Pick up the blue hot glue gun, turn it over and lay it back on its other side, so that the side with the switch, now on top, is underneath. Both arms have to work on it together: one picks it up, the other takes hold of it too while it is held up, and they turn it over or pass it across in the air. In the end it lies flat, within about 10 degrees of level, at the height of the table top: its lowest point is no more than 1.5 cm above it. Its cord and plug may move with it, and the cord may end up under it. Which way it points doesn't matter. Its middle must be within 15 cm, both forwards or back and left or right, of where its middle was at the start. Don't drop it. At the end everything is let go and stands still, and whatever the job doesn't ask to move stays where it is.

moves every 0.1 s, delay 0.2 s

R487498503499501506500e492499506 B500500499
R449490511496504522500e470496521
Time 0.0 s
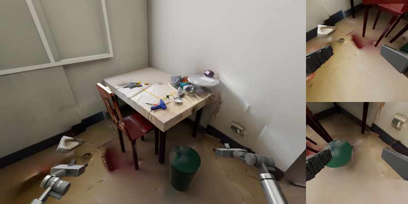C532 R629711419498568573600501501096e632672284 L367724397499567574600504498096e365675260 E500532

R399471521492506540500e444489538
R354440524487504553500e424476552
R409456514493501531500e453483531
R397432508492496534500e449474531
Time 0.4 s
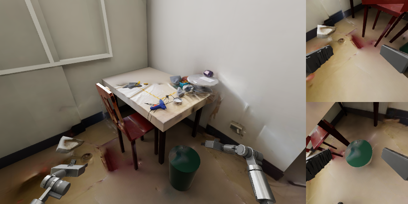C532 R596701424471569566589545492096e617669294 L367724397499567574600504498096e365675260 E500532

R334376494483488555500e421450546
R399413495491491532500e451466527
R413406482492488527500e457463521
R431426481492490522500e467471515
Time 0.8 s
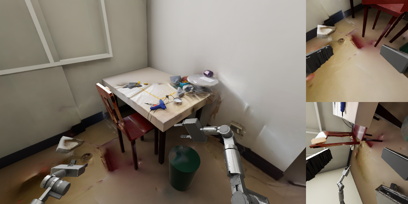C532 R543665425428548550548586485096e590654310 L367724397499567574600504498096e365675260 E500532

R434413473493486521500e466465514
R421387455490480527500e458454515
R450418466495486518500e471467507
R483472487499495506500e490488502
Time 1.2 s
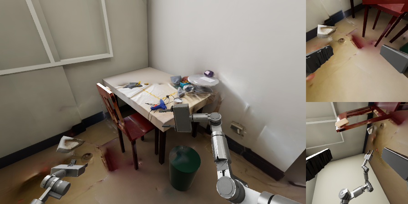C532 R509626412406522527517596478096e575640317 L367724397499567574600504498096e365675260 E500532

R497496498
hold
hold
hold
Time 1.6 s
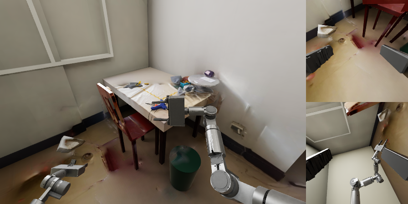C532 R501612406403513519509597477096e569633318 L367724397499567574600504498096e365675260 E500532

L506501502499500499500e503500504
L523504506497499496500e513501513
L546505513494498493500e526501526
L567502519491497491500e536499540
L584493523489497491500e545494549
L594480524488498492500e552487556
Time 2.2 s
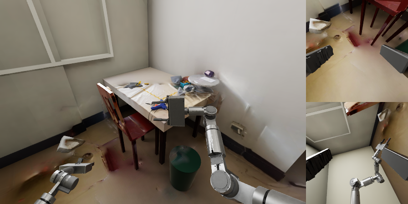C532 R501612406403513519509597477096e569633318 L382726401503573569600496500096e373675269 E500532

L599465524489497493500e556478560
L598449522490497495500e558469561
L591435519491498499500e558459560
L579424514493497502500e555452555
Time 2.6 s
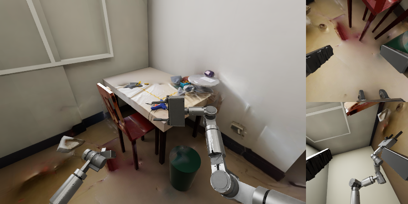C532 R501612406403513519509597477096e569633318 L423716410508584554599485508096e396668293 E500532

L565417509496495504500e550447547
L551416505498494506500e544446539
L537422501500494507500e537449530
L525432498502495506500e529457521
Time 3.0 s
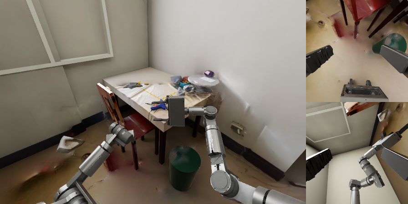C532 R501612406403513519509597477096e569633318 L454684414501590545598491516096e418648315 E500532

L516448497502496505500e520467513
L508470499501497503500e512480508
L503489500e504493503
L501498500
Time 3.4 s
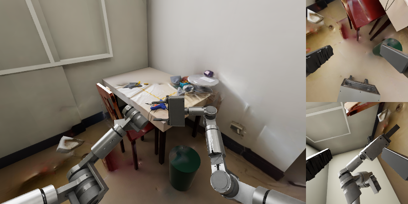C532 R501612406403513519509597477096e569633318 L464658413489589545597500524096e430631324 E500532

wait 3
B505499498
B510499497
B515499496
B518499495
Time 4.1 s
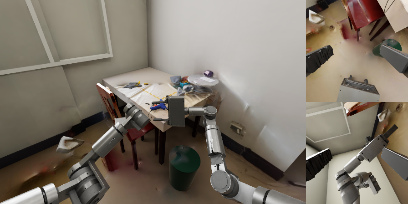C532 R501612406403513519509597477096e569633318 L464657413489588545597500524096e430629325 E500532

B520499495
B520498494
B521498494
B521498494
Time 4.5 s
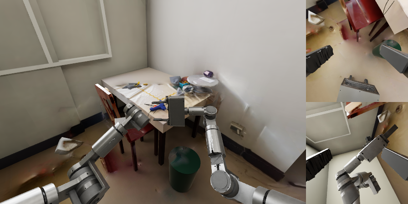C532 R501612406403513519509597477096e569633318 L464657413489588545597500524096e430629324 E500532

B521498493
B521498493
B521497493
B521497493
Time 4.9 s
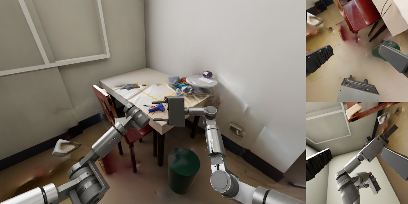C532 R501612406403513519509597477096e569633318 L464657413489588545597500524096e430629324 E500532

B521497494
B521498494
B521498494
B521498494
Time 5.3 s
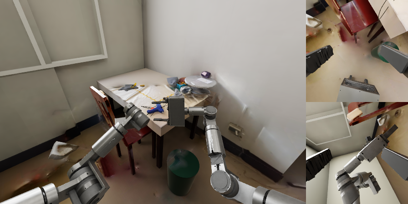C532 R501612406403513519509597477096e569633318 L464657413489588545597500524096e430629324 E500532

B521498493
B521497493
B521497493
B521497494
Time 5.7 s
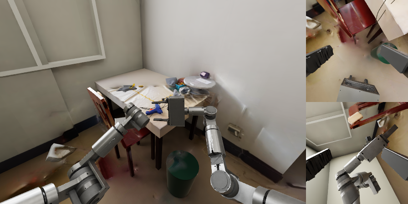C532 R501612406403513519509597477096e569633318 L464657413489588545597500524096e430629324 E500532

B521498494
B521498494
B521498494
B521498493
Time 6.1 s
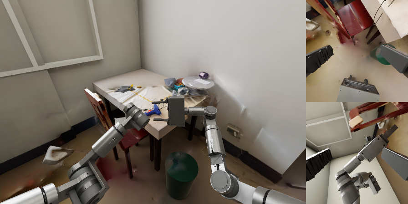C532 R501612406403513519509597477096e569633318 L464657413489588545597500524096e430629324 E500532

B521498493
B521497493
B521497493
B521497494
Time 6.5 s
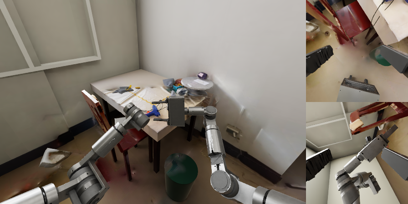C532 R501612406403513519509597477096e569633318 L464657413489588545597500524096e430629324 E500532

B521498494
B521498494
B521498494
B521498493
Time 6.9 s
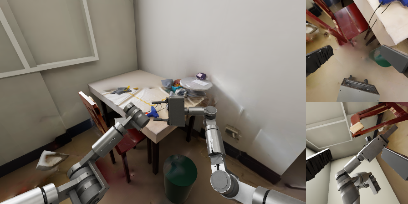C532 R501612406403513519509597477096e569633318 L464657413489588545597500524096e430629324 E500532

B521498493
B522498493
B522497494
B522497494
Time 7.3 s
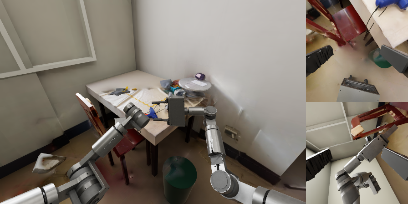C532 R501612406403513519509597477096e569633318 L464657413489588545597500524096e430629324 E500532

B521497494
B521498493
B521498493
B521498493
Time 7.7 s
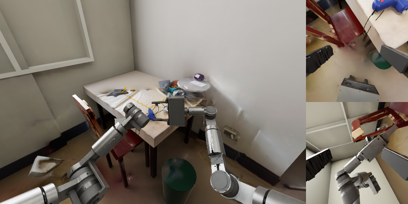C532 R501612406403513519509597477096e569633318 L464657413489588545597500524096e430629324 E500532

B521498493
B521498494
B521498494
B521498494
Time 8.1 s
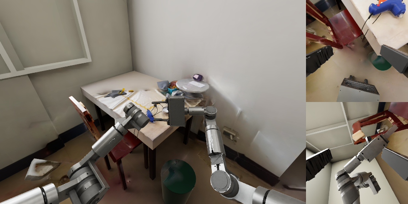C532 R501612406403513519509597477096e569633318 L464657413489588545597500524096e430629324 E500532

B521497494
B521497493
B521497493
B521498493
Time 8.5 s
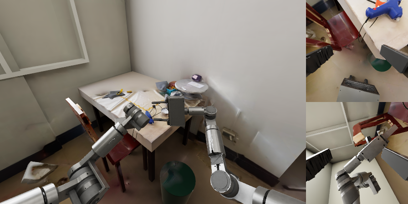C532 R501612406403513519509597477096e569633318 L464657413489588545597500524096e430629324 E500532

B521498494
B521498494
B521498494
B521498494
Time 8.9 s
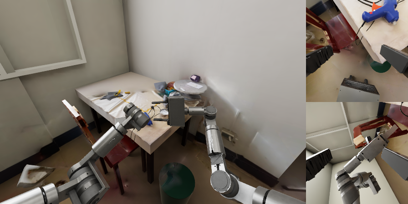C532 R501612406403513519509597477096e569633318 L464657413489588545597500524096e430629324 E500532

B521498493
B522498493
B522498493
B522497493
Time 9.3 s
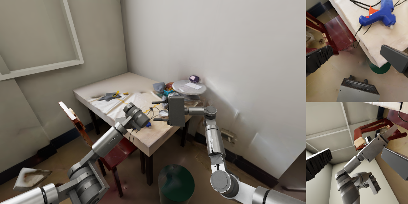C532 R501612406403513519509597477096e569633318 L464657413489588545597500524096e430629324 E500532

B521497494
B521497494
B521498494
B521498493
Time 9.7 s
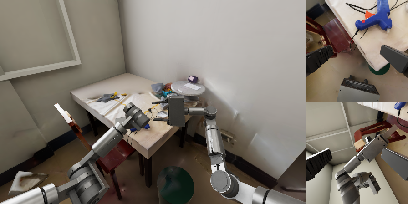C532 R501612406403513519509597477096e569633318 L464657413489588545597500524096e430629324 E500532

B521498493
B521498494
B521498494
B521498494
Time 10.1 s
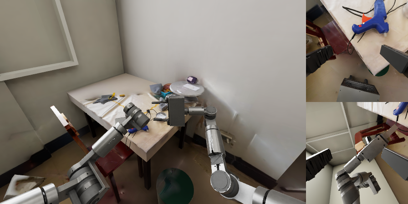C532 R501612406403513519509597477096e569633318 L464657413489588545597500524096e430629324 E500532

B521498494
B521498493
B522498493
B522498493
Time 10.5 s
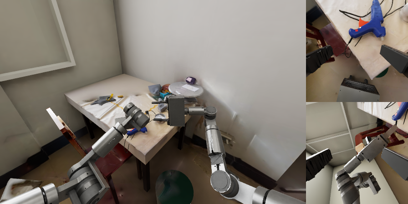C532 R501612406403513519509597477096e569633318 L464657413489588545597500524096e430629324 E500532

B522497493
B521497494
B521497494
B521498494
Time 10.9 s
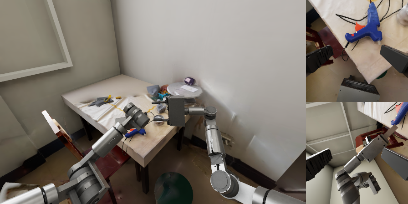C532 R501612406403513519509597477096e569633318 L464657413489588545597500524096e430629324 E500532

B521498494
B521498493
B521498493
B521498493
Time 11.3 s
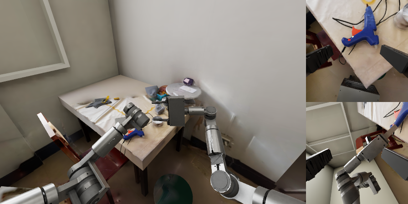C532 R501612406403513519509597477096e569633318 L464657413489588545597500524096e430629324 E500532

B521498493
B521498494
B522498494
B522498494
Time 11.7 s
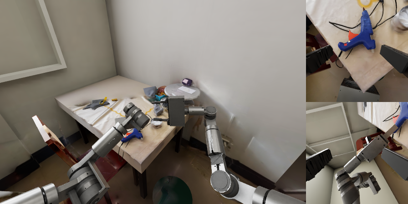C532 R501612406403513519509597477096e569633318 L464657413489588545597500524096e430629324 E500532

B522498494
B521498493
B521498493
B521498493
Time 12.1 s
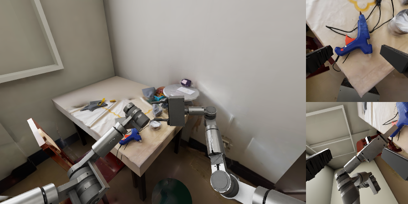C532 R501612406403513519509597477096e569633318 L464657413489588545597500524096e430629324 E500532

B516498495
B511498497
B507498498
hold
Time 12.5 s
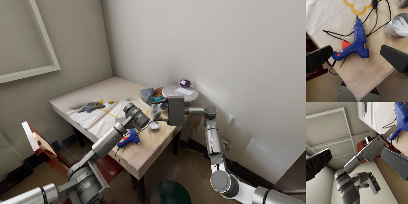C532 R501612406403513519509597477096e569633318 L464657413489588545597500524096e430629324 E500532

hold
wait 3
L501509508e499499502
L500530525500499500500e496496506
L497545534500498500500e495493509
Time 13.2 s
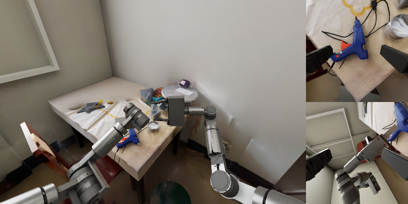C532 R501612406403513519509597477096e569633318 L464658414489588545597500524096e430629325 E500532

L494537525e496494507
L496515509e498498503
L499502501
hold
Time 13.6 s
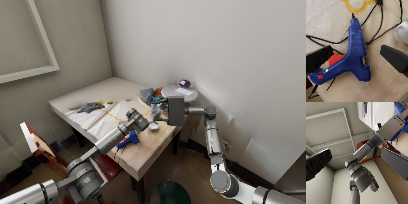C532 R501612406403513519509597477096e569633318 L463672425488588545597500526096e429627327 E500532

hold
hold
L500505502500499500481
L499509505500499500481
L499509506500500500495
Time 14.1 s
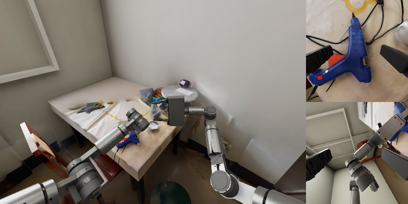C532 R501612406403513519509597477096e569633318 L463673426488588545597500526089e429627328 E500532

L499510506
L498510505
L498510505
L499510505e495496506
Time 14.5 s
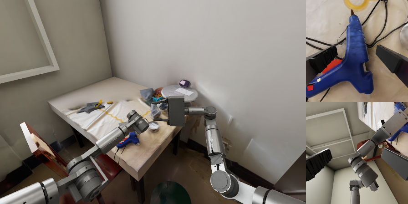C532 R501612406403513519509597477096e569633318 L463677428488588545596500526078e428626328 E500532

L499509505e494496506
L497504504
L499503502
L499505502
